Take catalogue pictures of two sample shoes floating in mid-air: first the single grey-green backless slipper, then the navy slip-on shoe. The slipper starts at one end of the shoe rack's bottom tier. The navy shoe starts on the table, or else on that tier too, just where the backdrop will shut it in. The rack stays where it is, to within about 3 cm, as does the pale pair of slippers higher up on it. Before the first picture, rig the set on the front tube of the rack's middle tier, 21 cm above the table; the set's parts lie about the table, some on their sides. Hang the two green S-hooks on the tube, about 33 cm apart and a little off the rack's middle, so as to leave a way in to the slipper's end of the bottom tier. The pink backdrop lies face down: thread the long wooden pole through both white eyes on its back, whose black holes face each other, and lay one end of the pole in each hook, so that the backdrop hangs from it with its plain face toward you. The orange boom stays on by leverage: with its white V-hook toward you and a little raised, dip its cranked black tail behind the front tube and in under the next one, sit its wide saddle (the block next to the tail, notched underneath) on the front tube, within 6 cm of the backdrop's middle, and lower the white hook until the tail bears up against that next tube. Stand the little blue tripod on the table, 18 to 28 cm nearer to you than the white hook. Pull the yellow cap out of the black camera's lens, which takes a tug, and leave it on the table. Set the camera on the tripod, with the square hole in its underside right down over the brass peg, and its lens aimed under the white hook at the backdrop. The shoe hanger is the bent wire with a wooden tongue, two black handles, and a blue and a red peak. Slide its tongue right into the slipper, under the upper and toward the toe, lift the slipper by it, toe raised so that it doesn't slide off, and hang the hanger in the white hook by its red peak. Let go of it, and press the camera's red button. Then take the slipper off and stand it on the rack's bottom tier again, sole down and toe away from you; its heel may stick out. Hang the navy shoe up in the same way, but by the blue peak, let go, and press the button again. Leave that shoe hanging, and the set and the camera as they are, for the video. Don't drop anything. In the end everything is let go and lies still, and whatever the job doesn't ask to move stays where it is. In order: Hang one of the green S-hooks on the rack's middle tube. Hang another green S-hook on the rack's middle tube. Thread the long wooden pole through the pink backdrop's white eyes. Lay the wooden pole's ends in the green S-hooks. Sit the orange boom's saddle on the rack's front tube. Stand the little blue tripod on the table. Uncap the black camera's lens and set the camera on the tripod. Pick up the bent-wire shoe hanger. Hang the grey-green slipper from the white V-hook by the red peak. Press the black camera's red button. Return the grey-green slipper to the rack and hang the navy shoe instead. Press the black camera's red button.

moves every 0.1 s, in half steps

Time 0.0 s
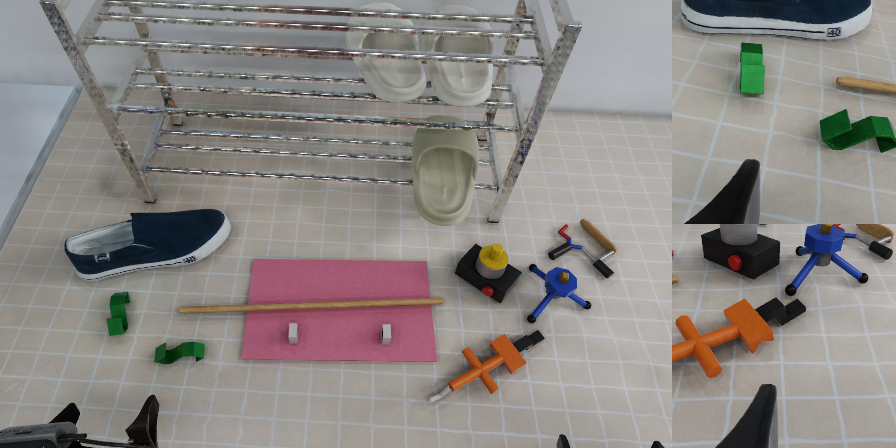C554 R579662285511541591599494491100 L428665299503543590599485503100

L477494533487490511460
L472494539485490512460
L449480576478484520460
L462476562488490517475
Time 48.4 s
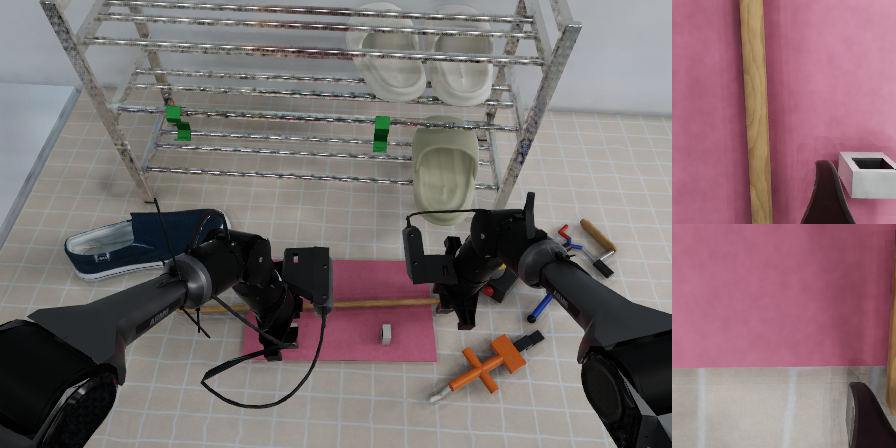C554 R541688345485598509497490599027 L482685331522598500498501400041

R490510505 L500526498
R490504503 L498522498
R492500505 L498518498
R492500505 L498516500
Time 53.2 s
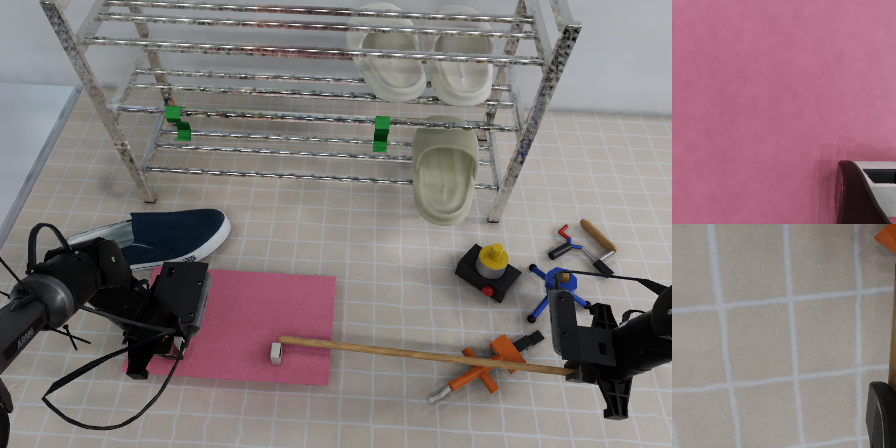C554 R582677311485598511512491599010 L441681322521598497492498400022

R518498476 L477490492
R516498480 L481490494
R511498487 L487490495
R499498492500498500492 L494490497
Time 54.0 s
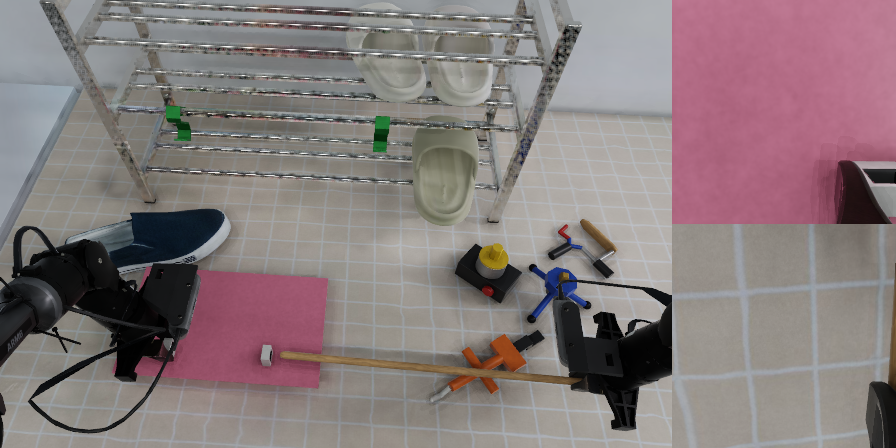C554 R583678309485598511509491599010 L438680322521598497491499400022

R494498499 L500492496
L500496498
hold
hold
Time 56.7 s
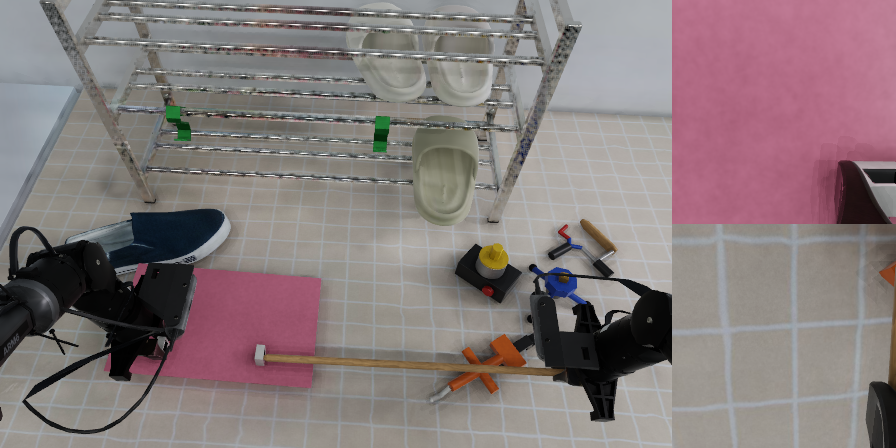C554 R577677312488598513506487599010 L435680322517598499492501400022

L506500499
R496500498 L506500499
L506500499
R502502496 L508500499
R509502493 L510500497498500496490
R513502491496502502492 L512498497
R515504488 L512498497497500494490
R517504486494502505492 L510498497
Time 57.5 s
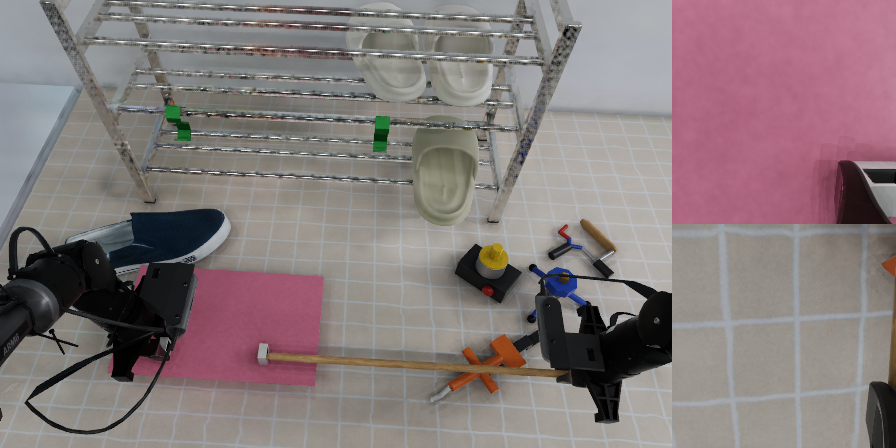C554 R579677311486598513507487599010 L437680322520598499493500400022

R515504486494502503492 L508500497
R514504484494502503492 L506500497500502498490
R516504484494502503492 L504500498500504498490
R515504486
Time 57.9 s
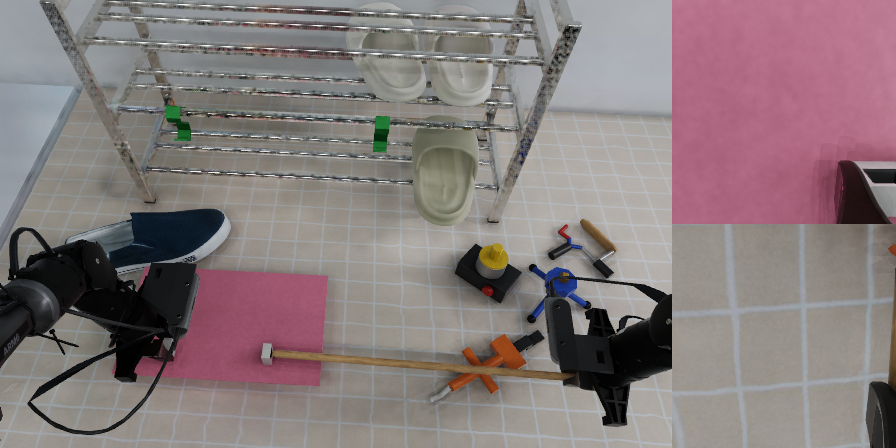C554 R581677310485598513509488599010 L438680321522597498492500400022

R509504489
R505504489
R503504492
R503504492
R503502492
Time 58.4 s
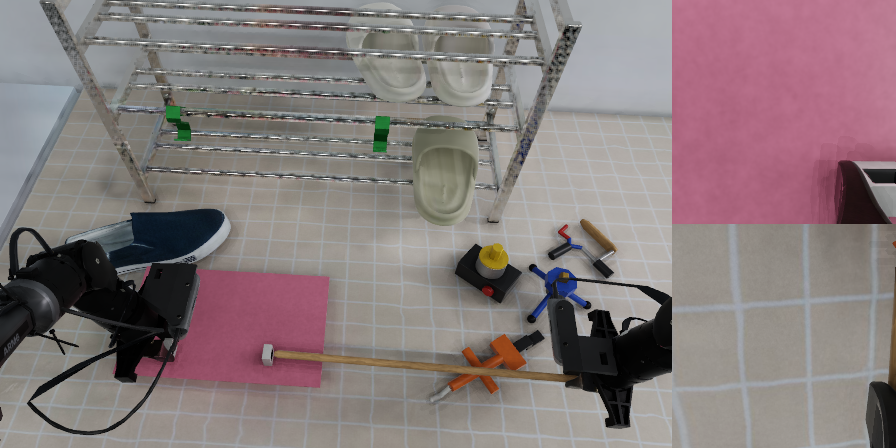C554 R581677309485598512509489599010 L438680321523597498492500400022

R503502494
R504502496
hold
hold
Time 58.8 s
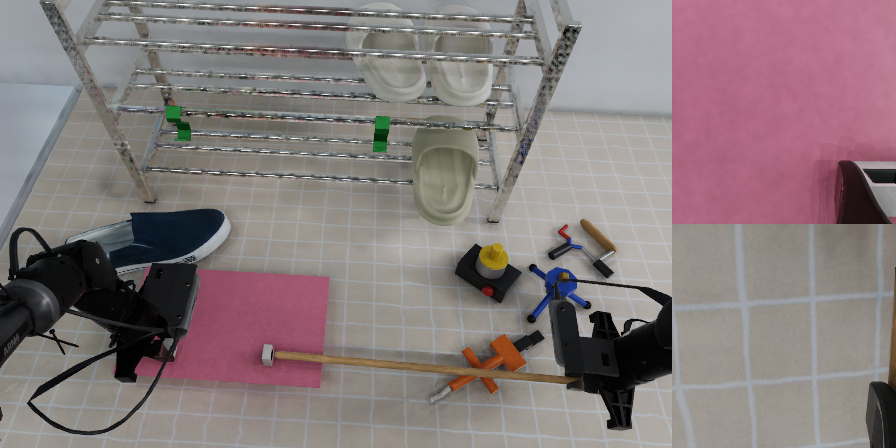C554 R581677309484598511509490599010 L438680321523597498491500400022

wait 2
R498502500
R494502501500500498492 L502500500
R488500503 L504500502
R484500504 L504500502
R484500506 L504500502
R484500506 L506500501
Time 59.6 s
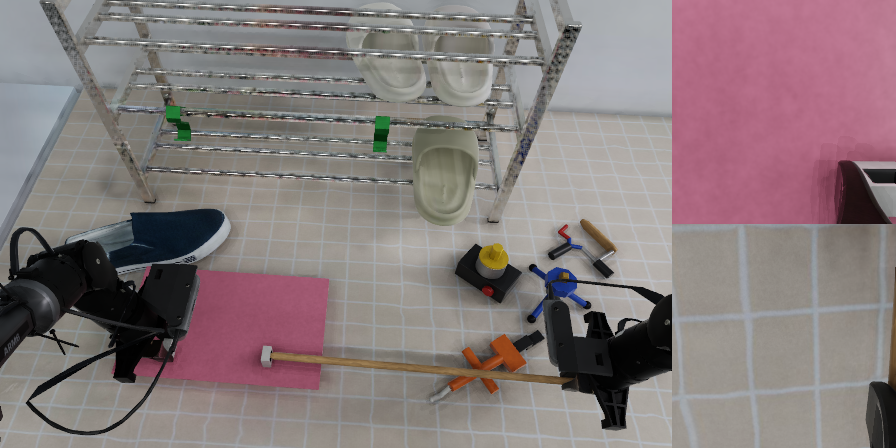C554 R580677309484598511509491599010 L438680321522598498491500400022

R485500508 L508500503
R481500510 L512500503
R481500510 L514498503
R479500512 L520498502
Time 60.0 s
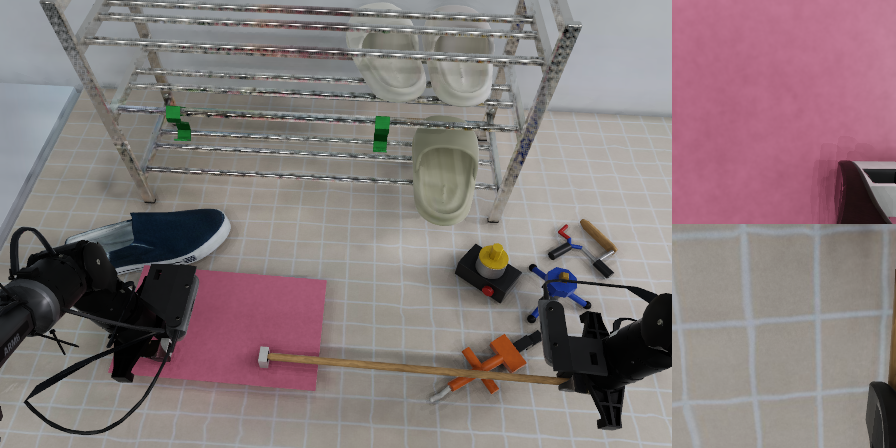C554 R579678309486598510509492599010 L437680321520598498490500400022

R475498515 L524498504497498494490
R472498517 L528498503497498494490
R468498517 L532498503497498494490
R464498520 L537496504499498492490
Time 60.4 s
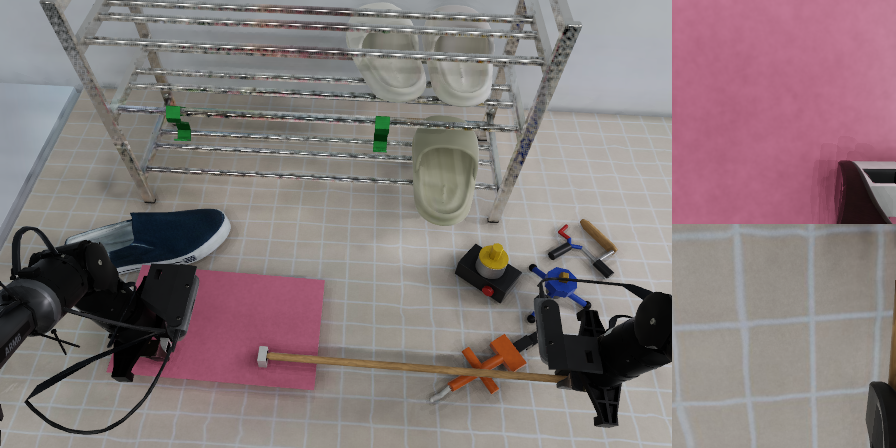C554 R578678309488599510509491599010 L436680322518598498491500400022

R500500500500500500492 L500500500500500500490
R500500500 L500500500
L506500499
R494500501 L506500499
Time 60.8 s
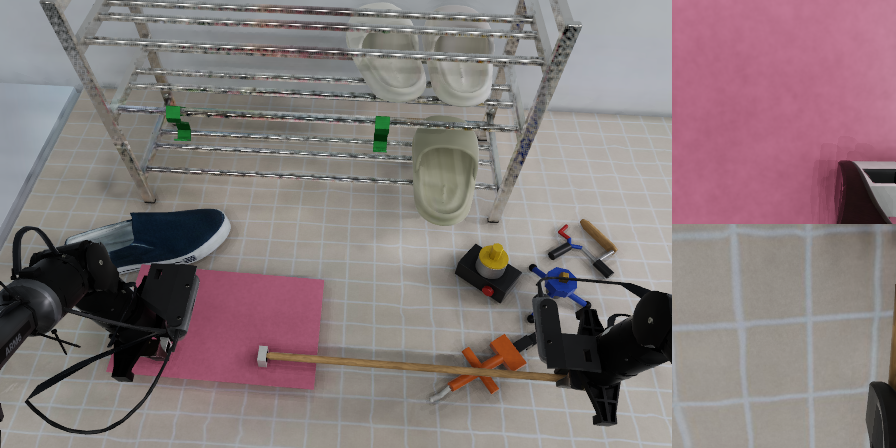C554 R578678310488599510509491599010 L436680322518598499491500400022

R494500501 L506500501
R500500500 L508498499
R506500497 L508498499499498494490
R512500497502500504492 L508498499499500494490
R514498497 L508496499499500494490
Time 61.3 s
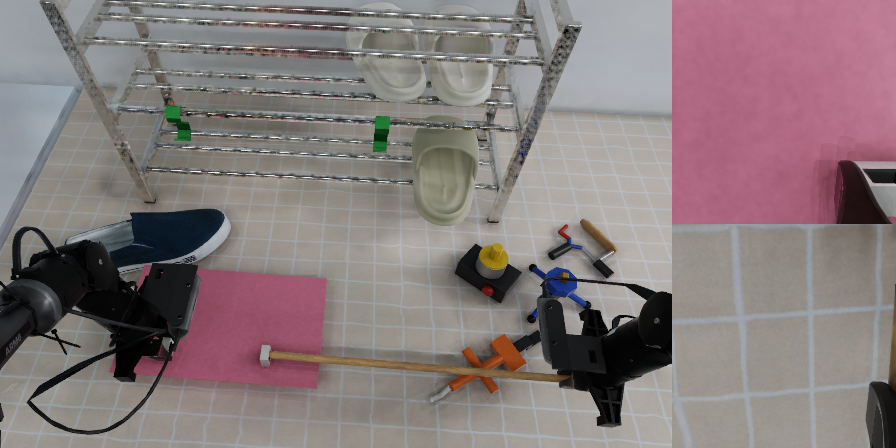C554 R580678309487599510509491599010 L438680322520598498491500400022

R516498496 L506496497
R514496499 L502498498498500496490
R510496499
R506496499
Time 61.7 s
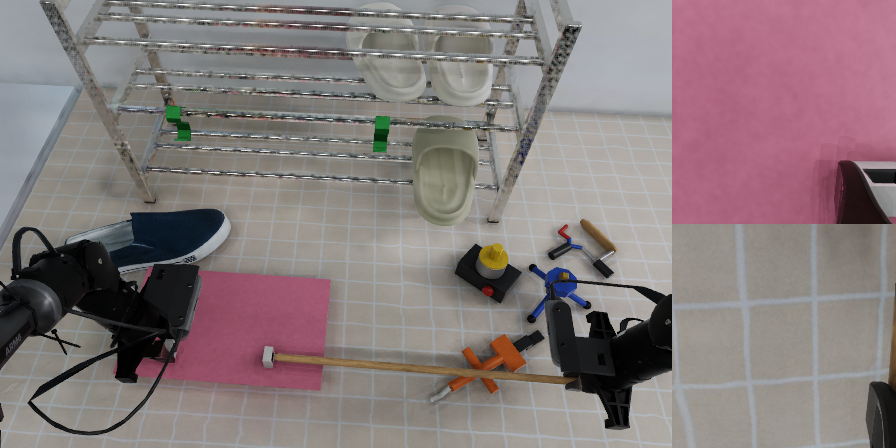C554 R581678309486598510508491599010 L439680321522598497491499400022

R502496502 L496498502
L496500504
L498500504
L498500504
hold
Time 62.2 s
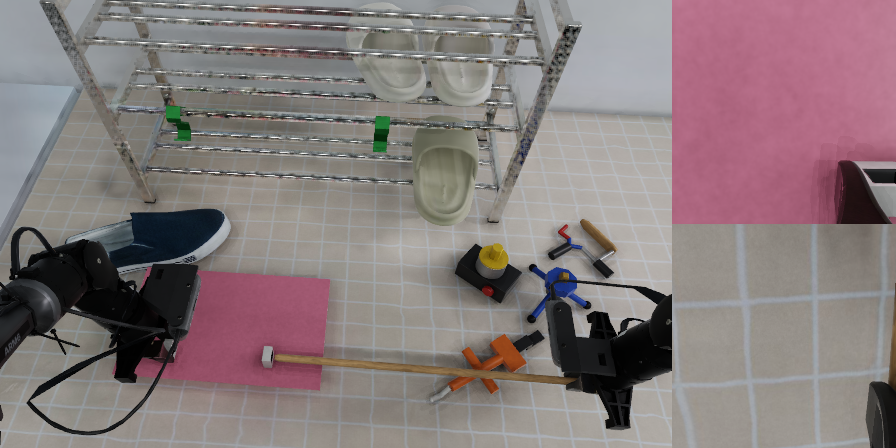C554 R581678309486598510508491599010 L438680321522598497491499400022

hold
hold
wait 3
R496500500502498502492
R492500503
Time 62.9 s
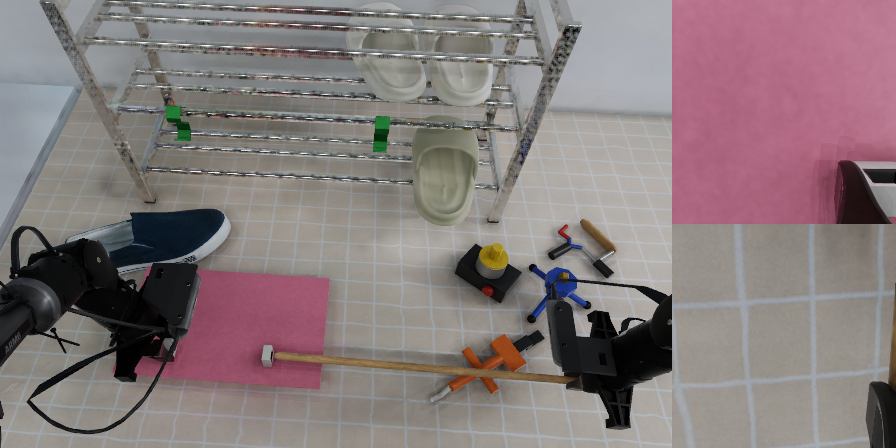C554 R581677309486598511509490599010 L438680321522598497491499400022

R486500503 L502498500
R484502504 L502500500
R484502504 L502500502
R483502506 L504500502
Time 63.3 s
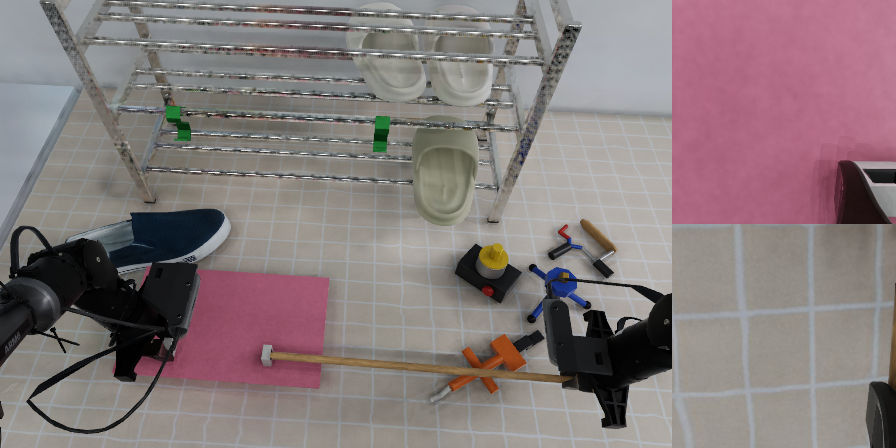C554 R580677309485598511508490599010 L438680321522598497491499400022

R481502506 L506500501
R477502506 L510500499500498500490
R479502506500498502492 L512500499
R477502508 L518500500
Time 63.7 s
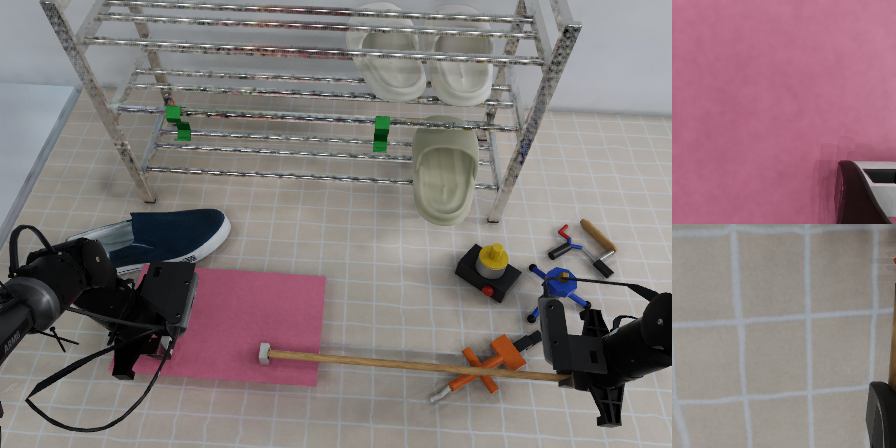C554 R579677310486598511509490599009 L437680322520598498492500400022

R473502509 L524498498
R469502511 L526498499
R465502514 L532500499
R500500500500500500492 L500500500500500500490
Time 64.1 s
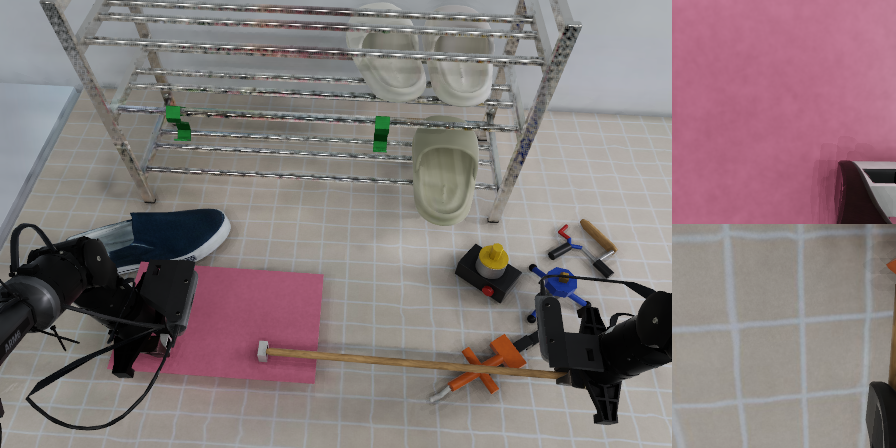C554 R578677311487598512509489599009 L436680323519598499492501400022

R500500500 L500500500
L506500499
R494502501 L506500499
R502502496 L506500495
R508504495 L507500491
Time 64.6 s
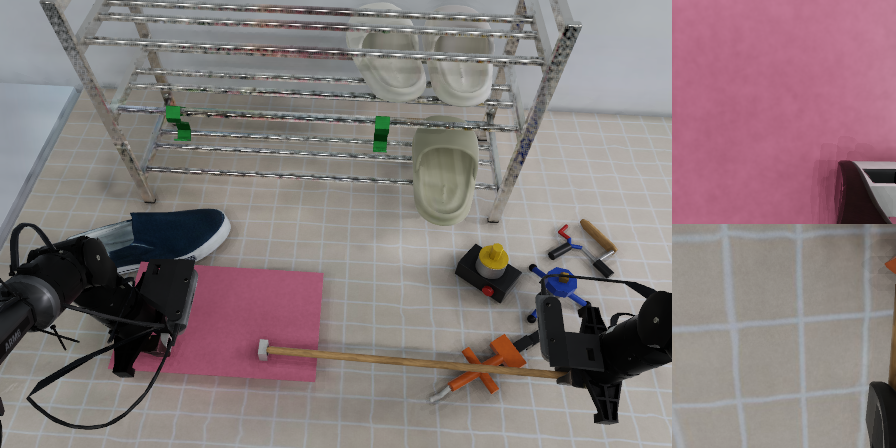C554 R579677311487598512509489599009 L437680323520598499493500400022

R511504493 L507500489498502496490
R507504493 L505500489
R509506491498496502492 L505500487
R511506491 L505502487498504498490
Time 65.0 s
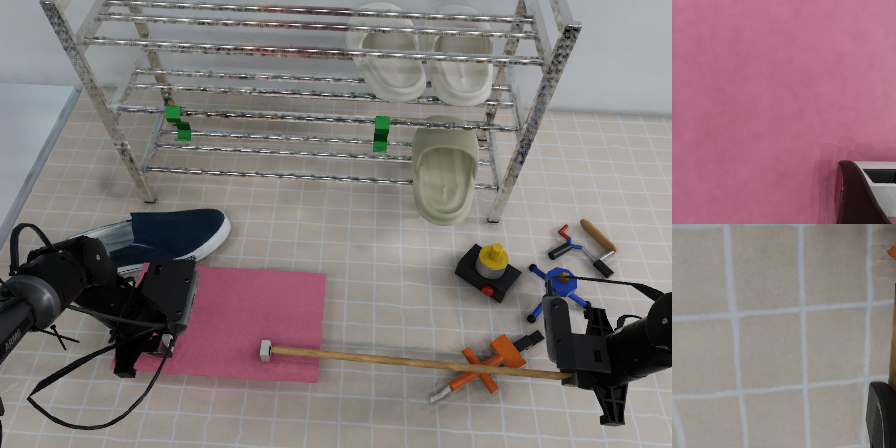C554 R580677310486598513509489599009 L437679323521598498492500400022

R513506489 L505502485
R507504491 L503502486
R503504494 L503502488
R500502496 L501500490
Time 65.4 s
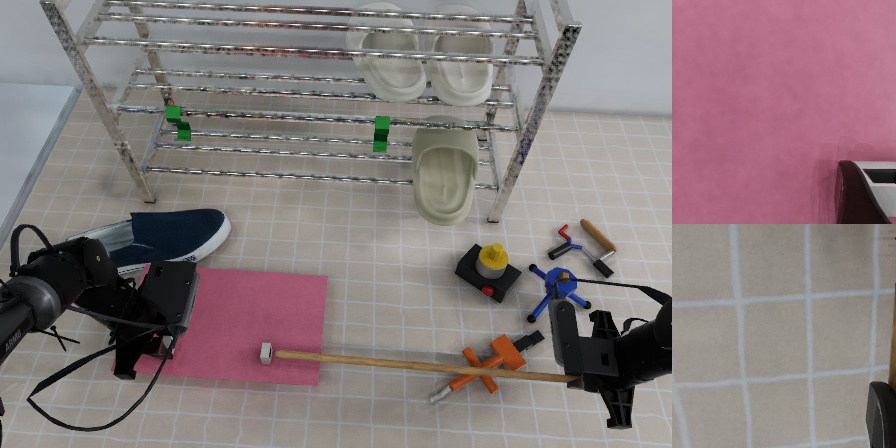C554 R582677309485598512509489599009 L438680322521598498491500400022

R500502496 L501500490
R500502496 L501500490
R500502496 L501500492
R498502496 L502498496
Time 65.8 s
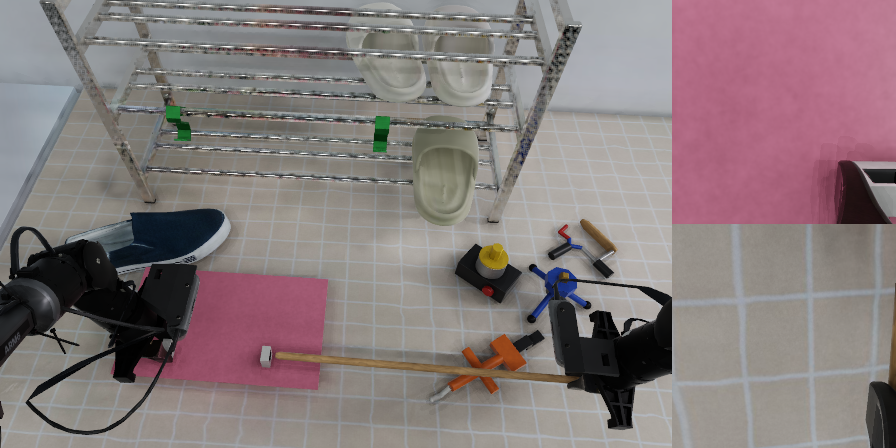C554 R582677309485598512508489599009 L438680321521598497491499400022

hold
hold
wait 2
R498500500500498500492
R496500500 L500502502500502498490
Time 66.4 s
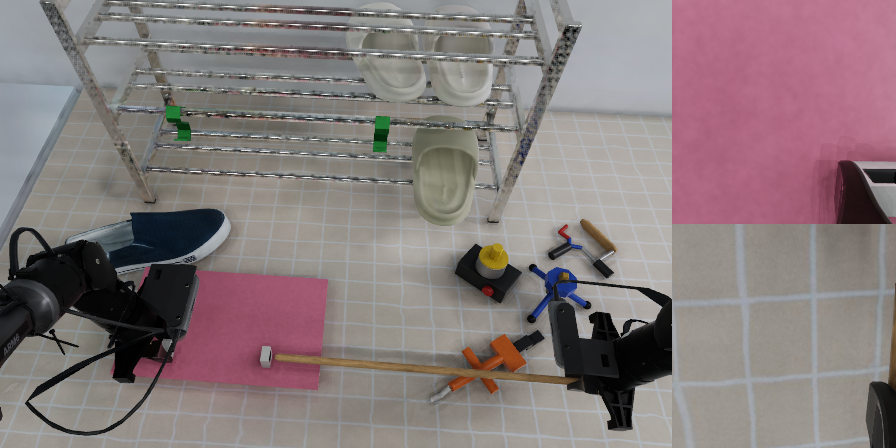C554 R582678309485598512508490599009 L438680321521598497491499400022

R492500503
R490500503
R486500503500498500492 L500502502
R484500506 L500502504
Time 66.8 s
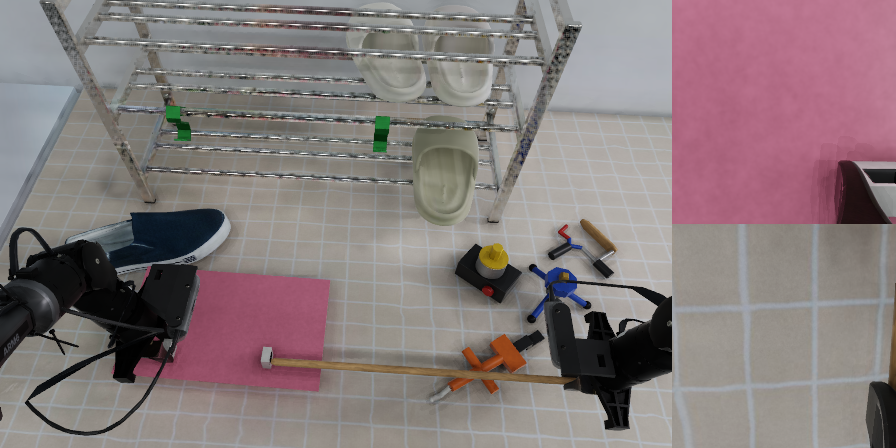C554 R581678309485598511506490599009 L438680321522597497490500401022

R488500505
R488500505 L502502504
R487500507 L504502504
R485500510 L506502503
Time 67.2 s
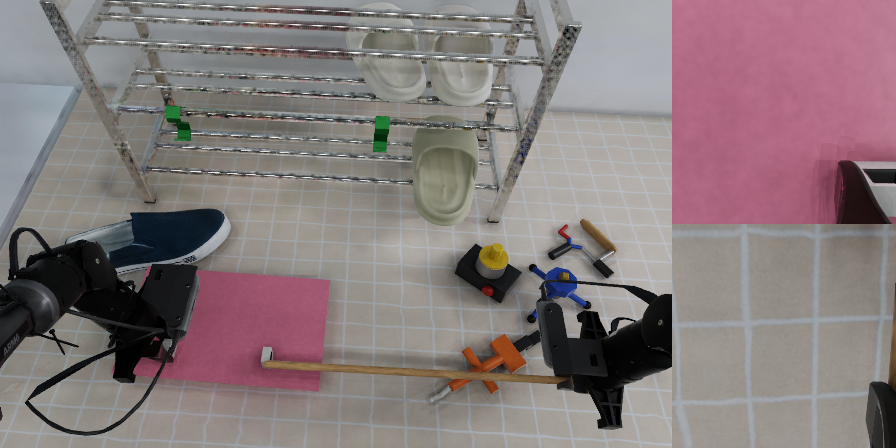C554 R578678309484598511505490599009 L438680321522597497490500401022

R491500509 L507502505
R491500511 L511502505
R489500513 L513502507
R488500515 L513502507
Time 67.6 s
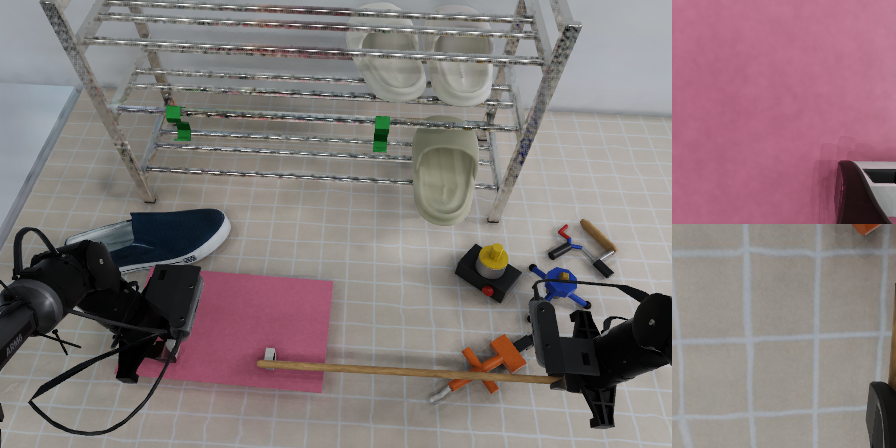C554 R575678309484598510505491599009 L439680321522597497489499401022

R488500517 L513502509502498498490
R488500521 L513500511
R488500521 L513500511
R488502521502500498492 L513502511
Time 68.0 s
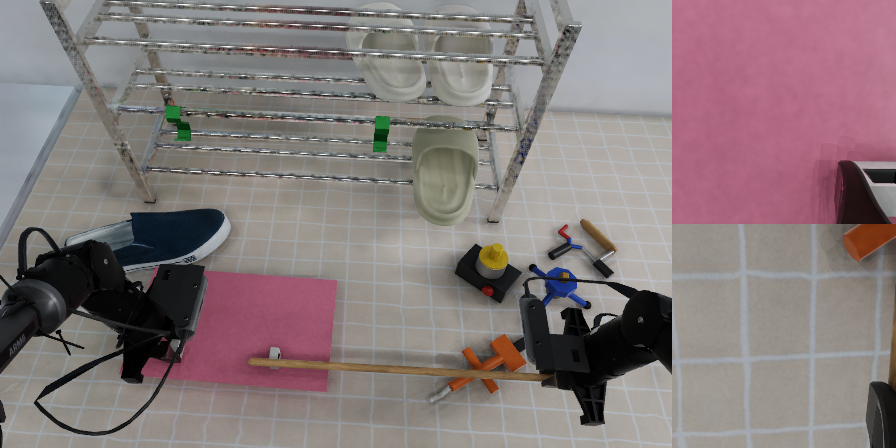C554 R573677310484598510505491599009 L441680321523597497490499401022

R488502521 L513502513502498500490
R490502521 L515502512
R490502521 L514502515
R490502519 L514500517
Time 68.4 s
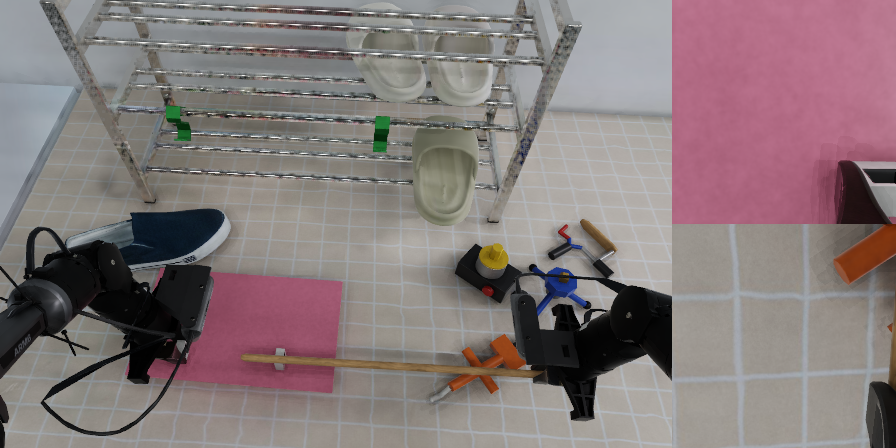C554 R570677311483598509505491599009 L443680320523597496489499401022

R490500519 L514500517502496502490
R494500519 L510500515
R494502521 L510500515
R492502519 L510502515
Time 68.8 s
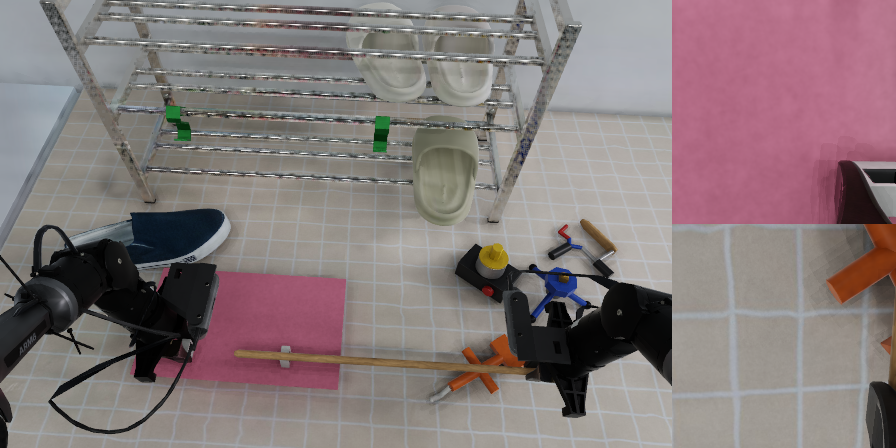C554 R568677312483598509505492599009 L445680321523597496491498400022

R490502521 L510502515
R490502521 L510502517
R490502523504498498492 L512500517
R490502523 L512500517504496502490
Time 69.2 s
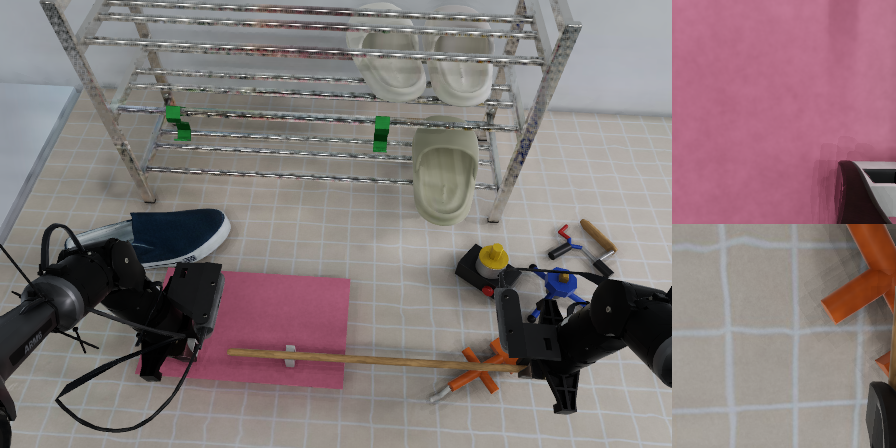C554 R565677313483598509505492600009 L446680321523597496491498400022

R494502521 L508500517
R494502519 L508500517
R492502521 L510500517
R490502523 L512500517
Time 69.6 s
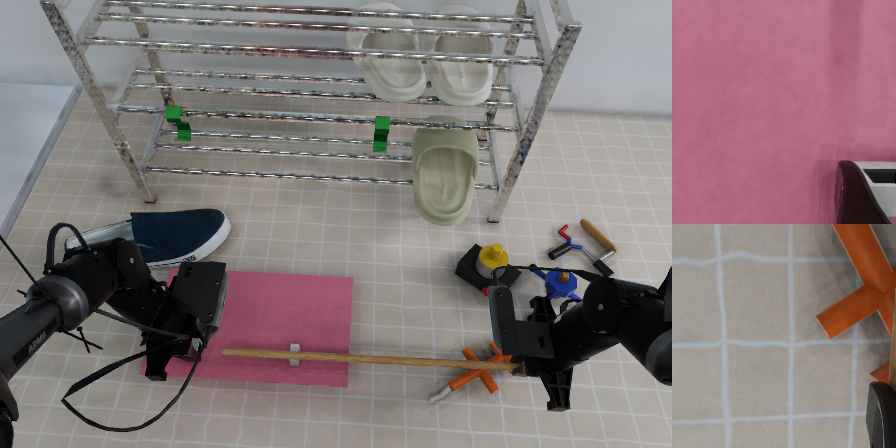C554 R563677314483598509504492600009 L448680321523597496492498400022

R488502523 L512500517
R488500523 L512500517
R488502523 L510500517
R488502523 L510502517
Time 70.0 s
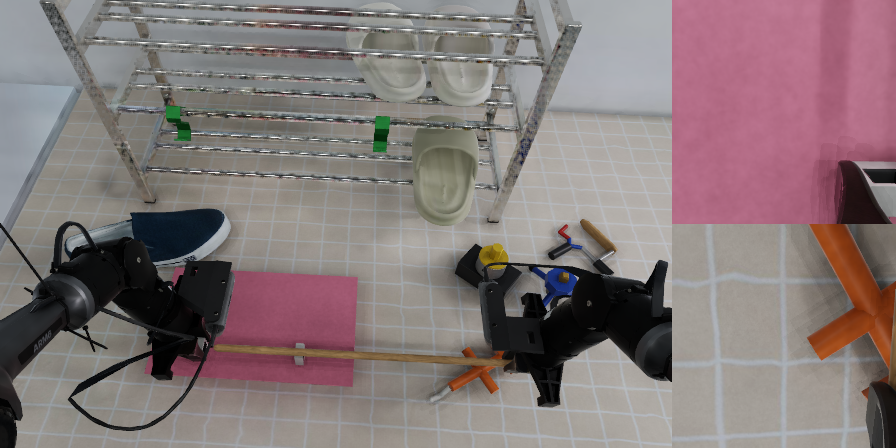C554 R561677315483598509504492600009 L450680321523597495492497400022

R488502521 L512502517
R488502521 L512500519
R492502521 L510500517
R492502523504498498492 L508500517504498500490
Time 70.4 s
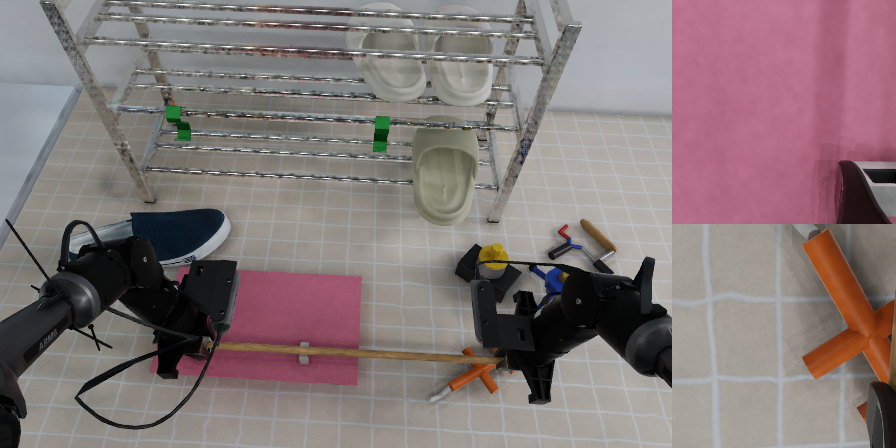C554 R558677316483598508504492600009 L451680322523597495492497400022

R492502523 L510500517
R490502521 L510500517
R490502519 L514500517504496502490
R488502519 L516500518506496501490
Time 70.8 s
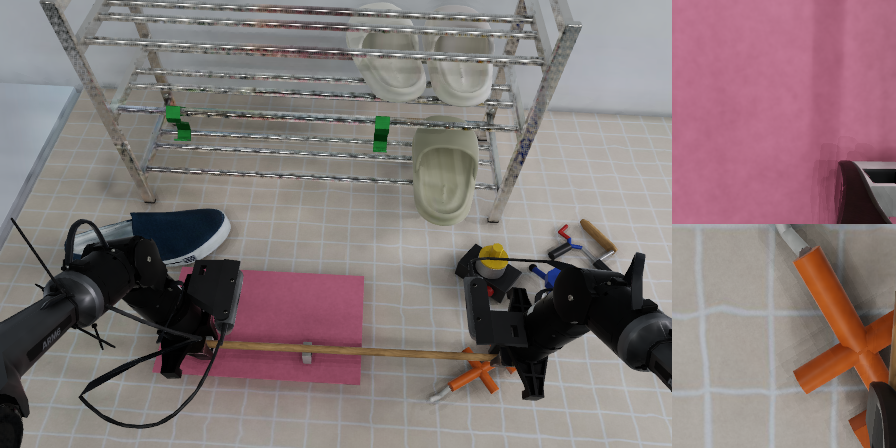C554 R556677317483598508504492600009 L453680322523597495492497400022

R486502522 L516500518506496499490
R486502522 L514500519
R486502522 L514498519
R492502519 L514498519
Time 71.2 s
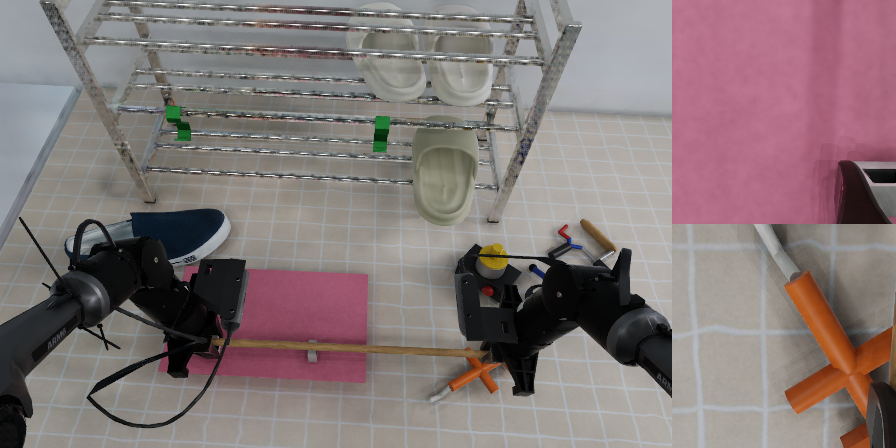C554 R553677319483598508503492600009 L455680322523597496493498400022

R492502519 L514498519
R490502519504498498492 L516500518
R488502519 L518500518
R488502519 L518498520
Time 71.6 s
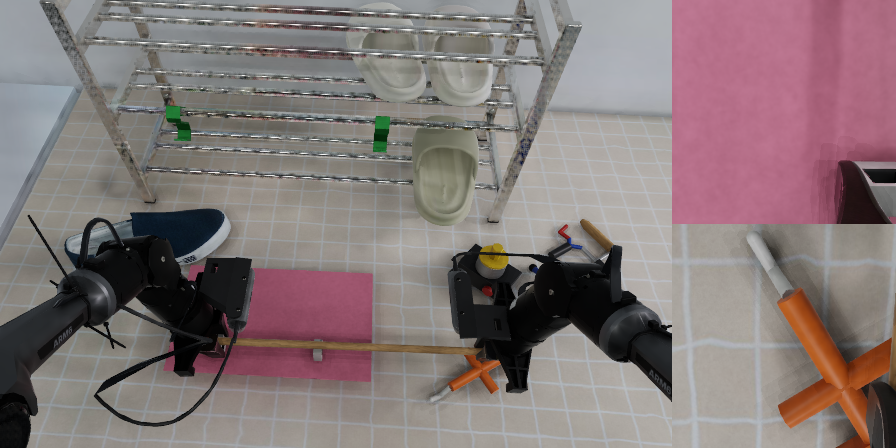C554 R551677320483598509503492600009 L457680323523597496493497400022

R486502520 L518498520
R486502520 L518498520504496502490
R492502519 L514498517
R492502517 L514498517
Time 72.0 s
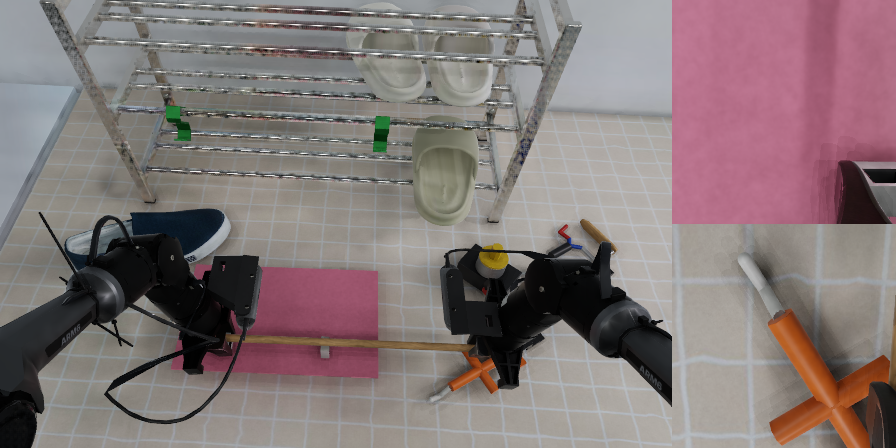C554 R549677321482598509503491600009 L459680323523597496494497400022

R490502517 L512500519
R486502518502498498492 L514500519
R486504518 L516498518
R486502518 L516498518506498499490
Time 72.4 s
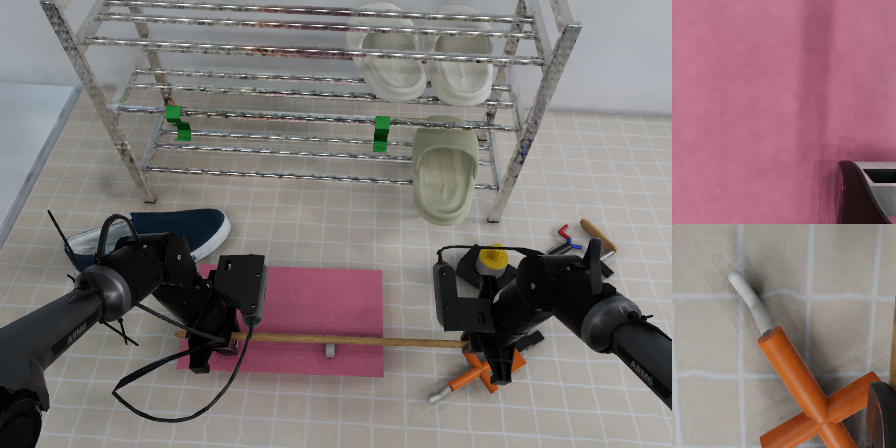C554 R547677322482598509502491600009 L461680324523597496495497400022

R486502518 L516498520506498499490
R489502515 L512500519506498501490
R489504515 L514500519506498501490
R489504515502498496492 L514498519506498499490
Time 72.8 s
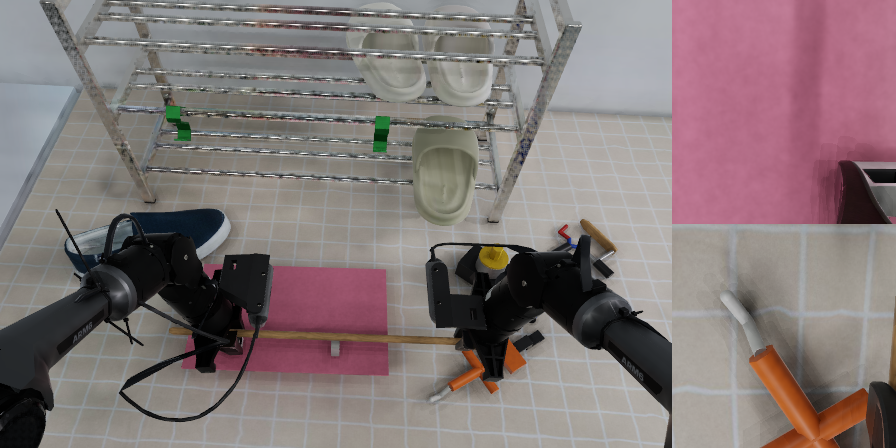C554 R544677323482598510502491600009 L463680324523597496495497400022

R486504516 L516498520506498499490
R485502514 L516498522506498501490
R485504514 L518498522506498501490
R485504514 L518498520506498499490
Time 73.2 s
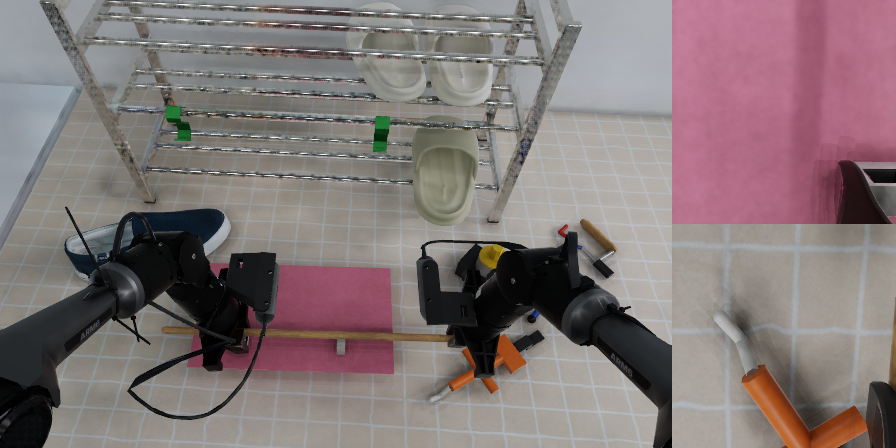C554 R541677324483598510501490600009 L465680324523597496496496400022

R491504513 L514498519506498499490
R491508511 L510502519506498499490
R491512511 L510506519506498499490
R489516511502498498492 L510508519506498499490
